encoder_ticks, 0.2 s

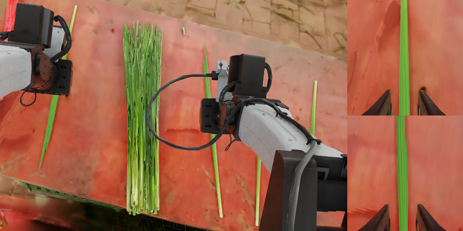R joints 8 104 61 -17 -2 -4, 420 -112 51, 48 11 -87, 22 -98 0, 26. L joints 8 104 61 -18 0 -1, 416 241 52, 48 8 -87, 16 -99 0, 27. Camera 4 -9 718, 51 -2 -86, 19 -97 13
2143,3237,2746,1853,2025,2004,26,2141,3228,2741,1843,2044,2040,27

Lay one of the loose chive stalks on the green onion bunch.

2143,3266,2722,1898,2024,2001,26,2147,3252,2724,1877,2043,2041,26
